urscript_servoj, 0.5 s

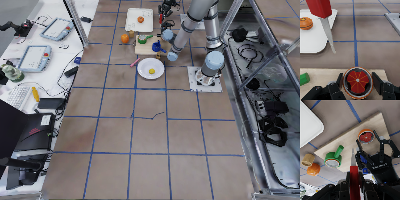R joints 90 -114 146 -146 -60 -229, 352 -110 193, 35 49 -80, -83 56 -1, 18. L joints -110 -118 -139 9 45 -299, 317 -81 48, 1 -77 -64, -100 -1 0, 58. Camera 462 1122 1000, -2 -48 -88, -100 -1 3
servoj([1.5687, -1.9949, 2.5457, -2.5523, -1.0531, -4.0029]) # right
rq_move(198) # right
servoj([-1.9133, -2.0583, -2.4268, 0.1566, 0.7876, -5.2250]) # left
rq_move(75) # left

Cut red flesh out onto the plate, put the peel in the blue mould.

servoj([1.5600, -2.0033, 2.5356, -2.5237, -1.0560, -4.0131]) # right
rq_move(255) # right
rq_move(199) # left
